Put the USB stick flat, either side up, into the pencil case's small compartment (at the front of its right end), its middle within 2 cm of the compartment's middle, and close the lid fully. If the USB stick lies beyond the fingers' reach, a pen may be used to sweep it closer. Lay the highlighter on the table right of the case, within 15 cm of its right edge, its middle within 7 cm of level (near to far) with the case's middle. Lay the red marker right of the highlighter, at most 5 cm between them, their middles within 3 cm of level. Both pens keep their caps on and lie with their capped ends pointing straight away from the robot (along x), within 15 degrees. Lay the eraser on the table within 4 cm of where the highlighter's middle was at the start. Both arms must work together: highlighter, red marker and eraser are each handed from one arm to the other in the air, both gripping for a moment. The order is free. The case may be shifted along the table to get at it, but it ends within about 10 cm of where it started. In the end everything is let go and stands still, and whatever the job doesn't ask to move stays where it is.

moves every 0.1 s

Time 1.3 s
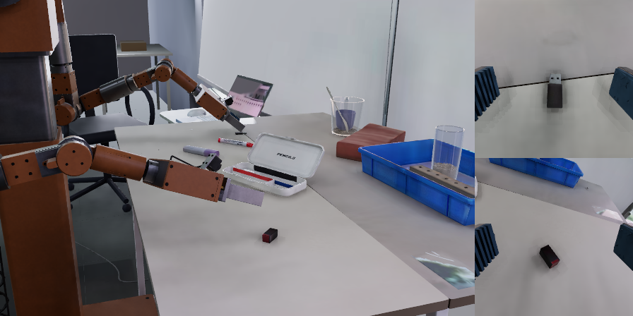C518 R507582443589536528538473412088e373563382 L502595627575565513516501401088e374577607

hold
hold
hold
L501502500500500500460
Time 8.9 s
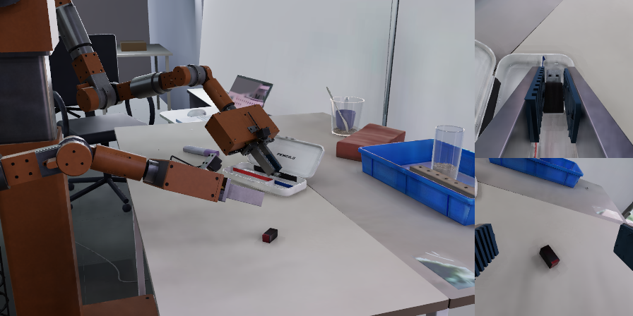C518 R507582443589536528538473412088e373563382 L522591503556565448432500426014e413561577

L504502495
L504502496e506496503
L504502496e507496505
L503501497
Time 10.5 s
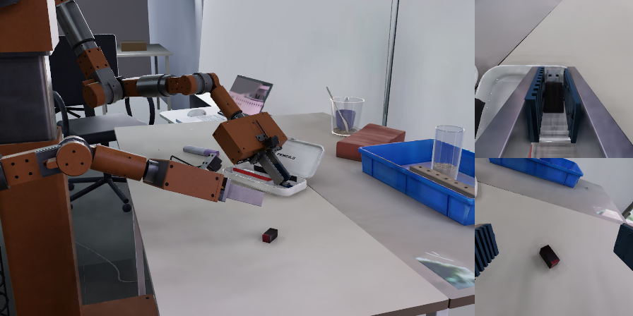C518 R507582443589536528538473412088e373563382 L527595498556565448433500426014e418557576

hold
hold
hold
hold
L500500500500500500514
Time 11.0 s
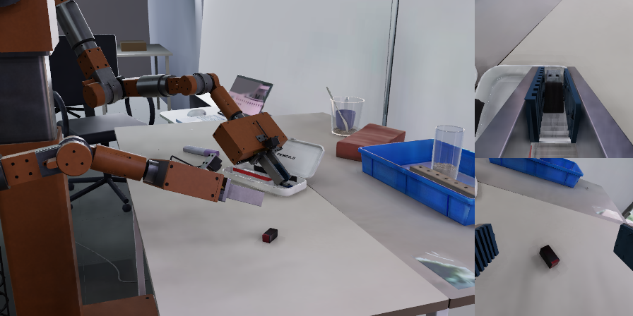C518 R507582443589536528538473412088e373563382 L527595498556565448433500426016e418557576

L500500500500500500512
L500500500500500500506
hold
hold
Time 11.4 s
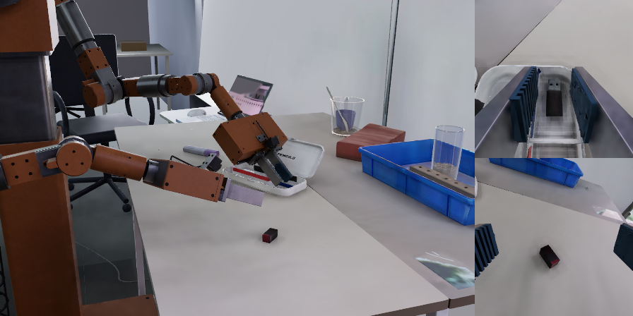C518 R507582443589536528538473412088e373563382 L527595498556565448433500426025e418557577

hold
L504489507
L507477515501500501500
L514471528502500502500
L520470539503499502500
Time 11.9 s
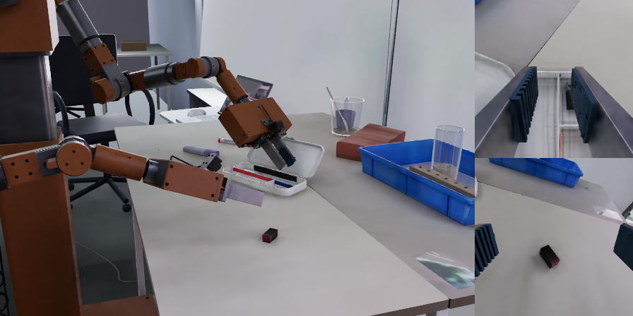C518 R507582443589536528538473412088e373563382 L530586506554567449433499426025e423553581

L522469543503499502480
L522468542503500503480
L522468542503500503490
L522468542503500502500
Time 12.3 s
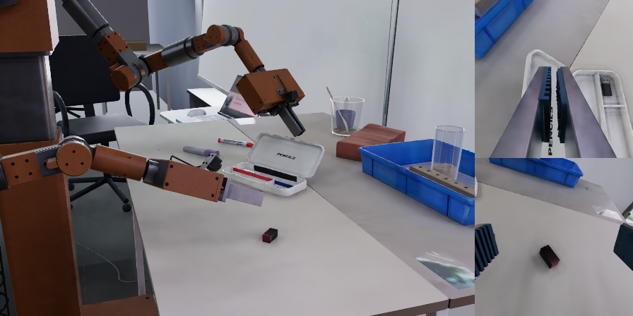C518 R507582443589536528538473412088e373563382 L539573524551572452432499426004e433544591

L519474536503500502500
L515479529
L508487515
L502497504
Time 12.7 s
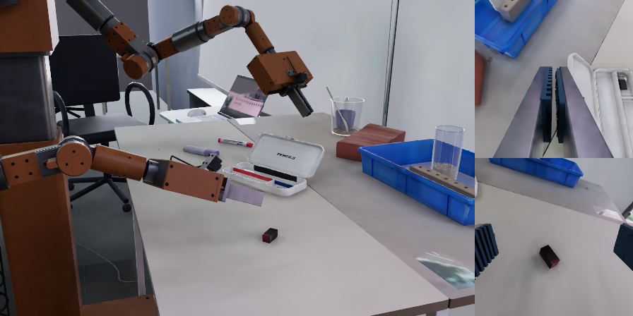C518 R507582443589536528538473412088e373563382 L544566535550573454433499426003e438537597

L500500500
hold
L499506501501500500500
L498512502
L498514502
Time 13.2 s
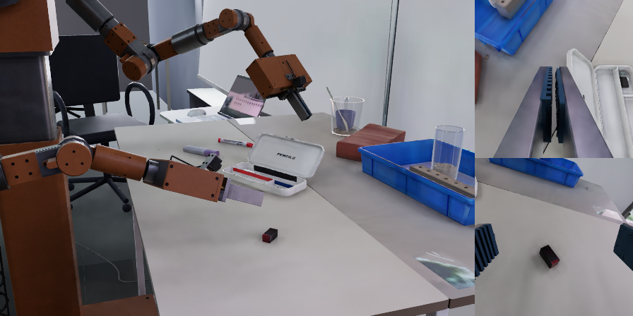C518 R507582443589536528538473412088e373563382 L543569535550574454433500426003e437538597

L498514502
L498513502
L497513503
L497513503
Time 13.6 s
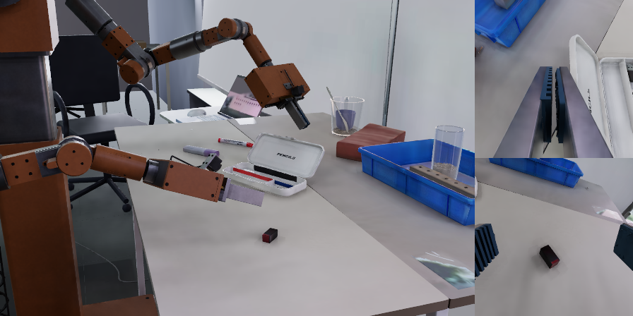C518 R507582443589536528538473412088e373563382 L542574536550574454433500426003e435541597

L498514502
L498514502501500501500
L497513502
L498512502
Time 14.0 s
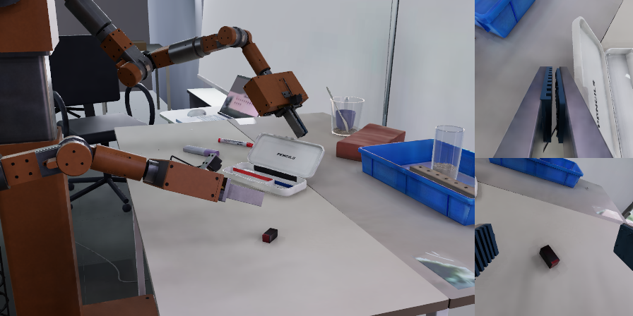C518 R507582443589536528538473412088e373563382 L541580536549574455433500426003e433543597

L498513502
L497514502
L497514502
L498513503
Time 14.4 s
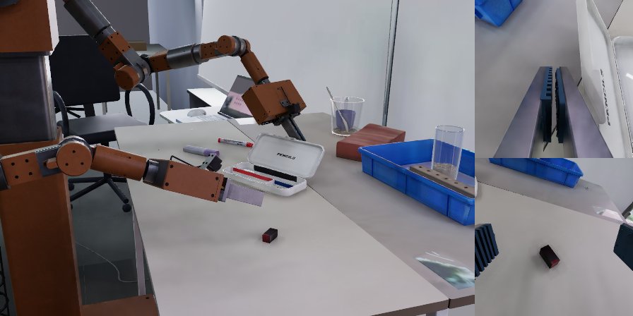C518 R507582443589536528538473412088e373563382 L540585537549574455433500426003e431545598

L495503498
L492495493
L492493491
L492493491
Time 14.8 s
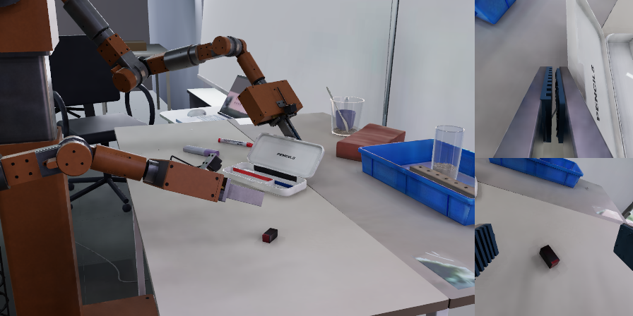C518 R507582443589536528538473412088e373563382 L537585535549575455433500426003e430547597

L492492491
L492492491
L492492492
L492493492
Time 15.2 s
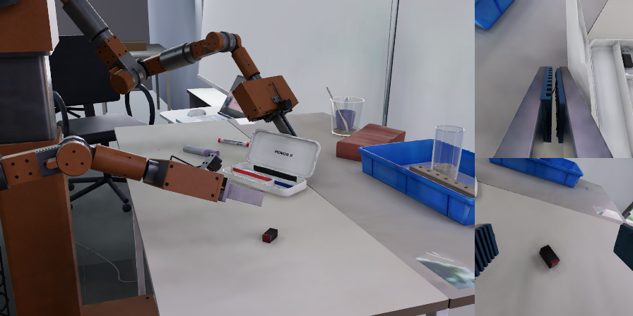C518 R507582443589536528538473412088e373563382 L534581532549575455433500426003e429548596

L492493491
L492493491
L492494491
L491494491
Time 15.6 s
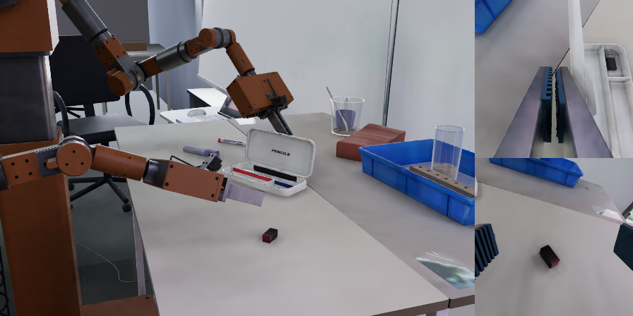C518 R507582443589536528538473412088e373563382 L530578528549575455433500426002e428549595

L495497494
L495499494
L491498491
L490500490
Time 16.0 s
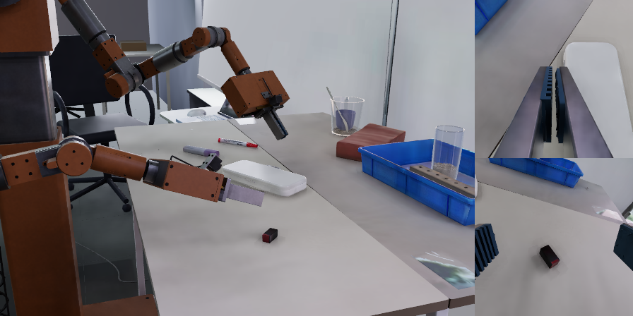C518 R507582443589536528538473412088e373563382 L527577525549575455433500426002e427551593

L491502490
L490503490
L491502491
L491503491
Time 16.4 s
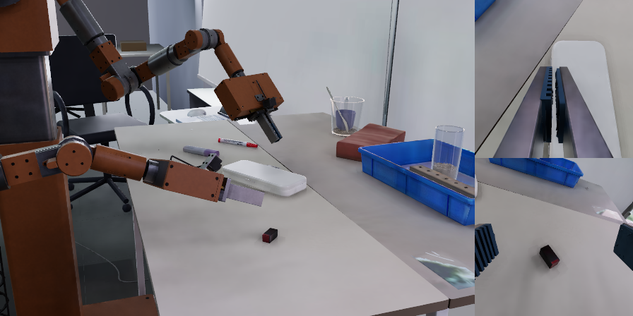C518 R507582443589536528538473412088e373563382 L524578521549575455433500426002e425553591

L491505490
L491506490
L492504492
L492506492
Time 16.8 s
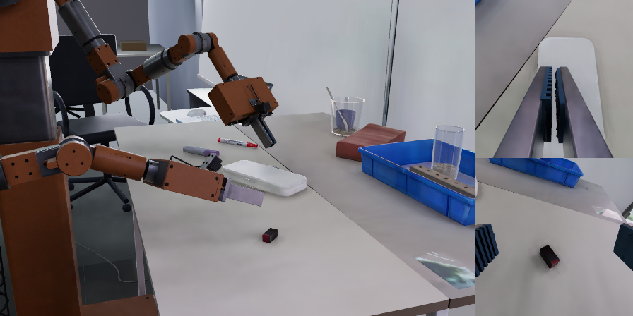C518 R507582443589536528538473412088e373563382 L520581517549575456433500426002e422555589

L492508492
L491508492
L492508492e490508488
L493509492e489508487
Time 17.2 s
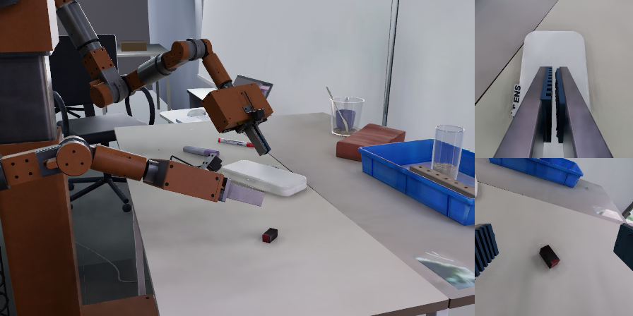C518 R507582443589536528538473412088e373563382 L517584513549575456433500426002e419558586

L493509492
L493510493
L493509494
L495511495
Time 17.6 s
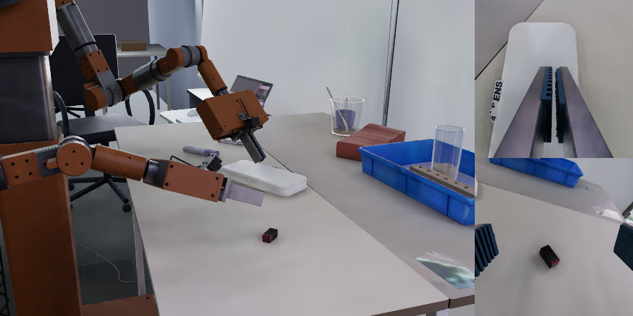C518 R507582443589536528538473412088e373563382 L514588511549575455433500426002e415560583

L496513496
L496513496e490506491
L496511497e490505490
L497509498
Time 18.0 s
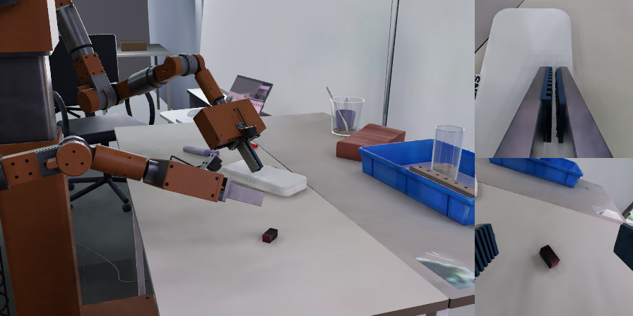C518 R507582443589536528538473412088e373563382 L512593509549575455433500426002e412562581

L499507499
L500506500
L500506500
L500504500
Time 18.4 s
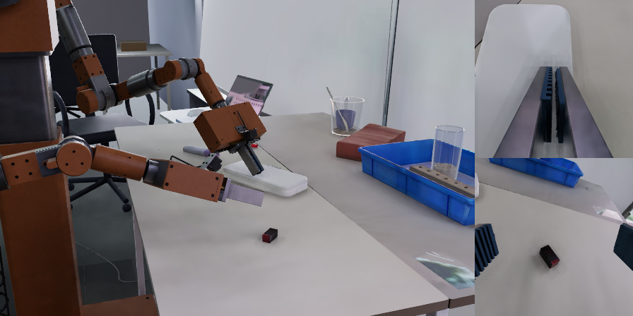C518 R507582443589536528538473412088e373563382 L513594508550574455433500426002e411562580

hold
L498489503500499500540
L497478505500499500540
L490474517500498499540
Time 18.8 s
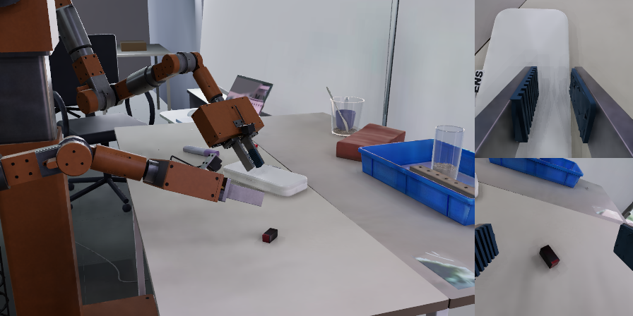C518 R507582443589536528538473412088e373563382 L511589511550575456434500425031e411563581

L483473530499496499530
L481474534498496499517
L481475534499496499505
L481473533499496499500e486509509
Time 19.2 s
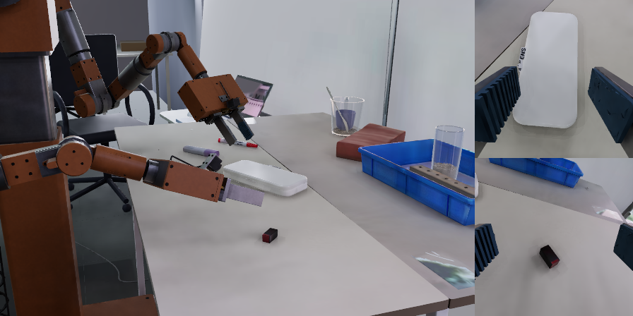C518 R507582443589536528538473412088e373563382 L502577525553573458438500421054e406567588

L480474534499496499500e487508509
L480474533499496498500
L481473533499496498500
L484478528499497499500
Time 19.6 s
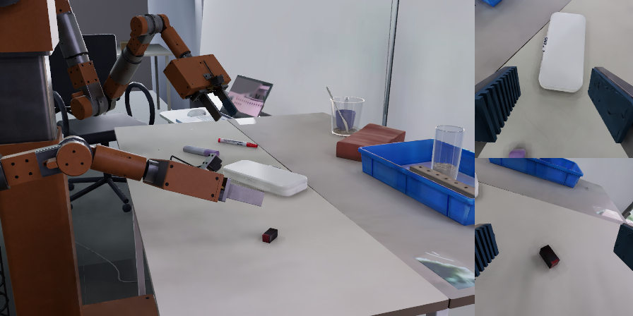C518 R507582443589536528538473412088e373563382 L494566539557572460443500418054e402569592

L488483522499497499500
L494491511
L499497502
hold
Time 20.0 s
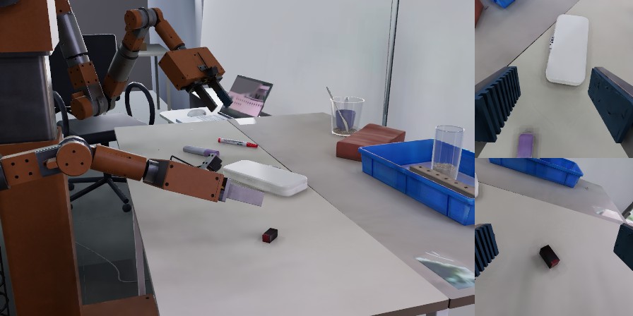C518 R507582443589536528538473412088e373563382 L491563544559571461445500417054e401570595

hold
L499505504e496502507
L497518512e486506522
L493533523e473510539
L487544532501499499500e462509553
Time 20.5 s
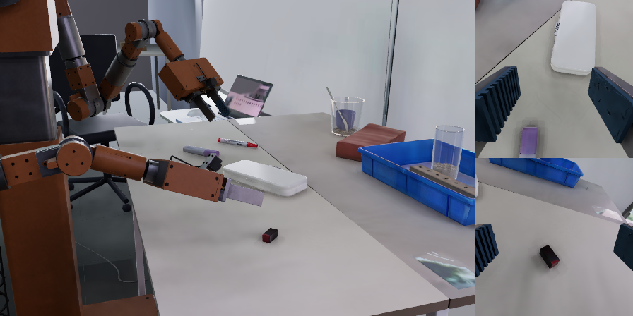C518 R507582443589536528538473412088e373563382 L489573550560570461445501416054e393572606

L481548538e455505561
L475548539501500501500e454499562
L475541536500501501500e458493555
L477531529e466491544
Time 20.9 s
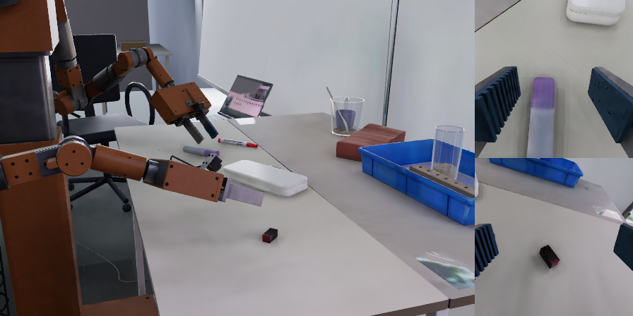C518 R507582443589536528538473412088e373563382 L480590564560570461445500417054e375571629

L485518517e480493526
L494507507e494497509
L499502502
hold
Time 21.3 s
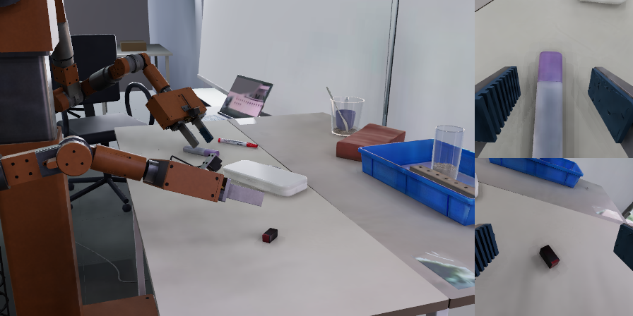C518 R507582443589536528538473412088e373563382 L477593568559571461445501417054e371570635

hold
hold
L499502500500501501489
L499503501500501501489
L500503501500500500495
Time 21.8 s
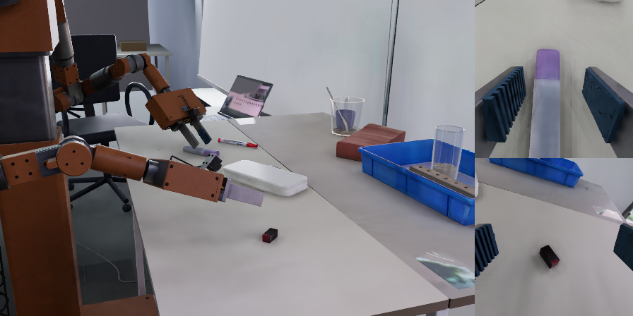C518 R507582443589536528538473412088e373563382 L477594568558571460444500417045e371570635

L500504501
L500503501
L500503501
L500503501
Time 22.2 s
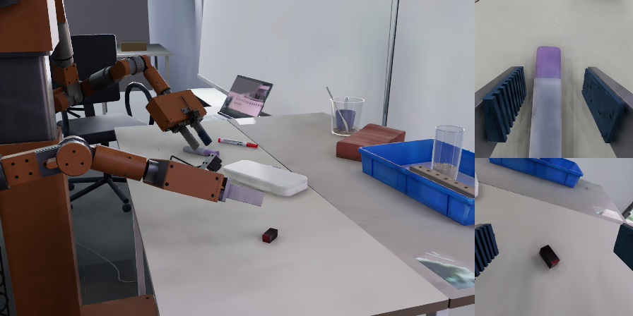C518 R507582443589536528538473412088e373563382 L477595568558571460444500417044e370570635

L499504501
L499504501
L500503501
L500503501
